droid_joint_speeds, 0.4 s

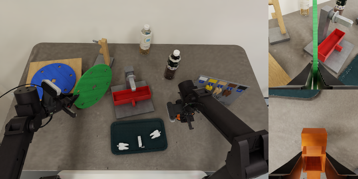R joints 14 97 68 -52 2 -86, 322 -233 73, 11 1 -99, 98 16 11, 29. L joints 7 63 53 -27 40 22, 328 225 246, 66 -57 -49, -62 -78 7, 5. Camera 1 3 873, 50 -1 -87, 0 -100 1

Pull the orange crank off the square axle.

[-0.08, 0.18, -0.01, 0.03, 0.00, -0.07, 0.81, -0.08, 0.31, 0.14, 0.47, -0.41, -0.46, 1.00]
